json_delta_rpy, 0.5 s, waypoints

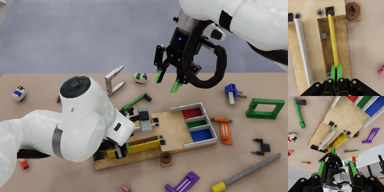R 512 -27 222, -36 33 -87, -68 -73 0, 53. L 398 100 50, 7 -25 -97, -98 -21 -2, 5. Camera -13 47 836, 62 -1 -79, -2 -100 0

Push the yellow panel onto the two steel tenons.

{"right": {"position": {"x": -0.1, "y": -0.1, "z": 0.1}}, "left": {"position": {"x": 7.5, "y": -0.1, "z": -0.5}, "rotation": {"roll": 0.1, "pitch": -0.2, "yaw": -0.1}, "grip": 0.00}}
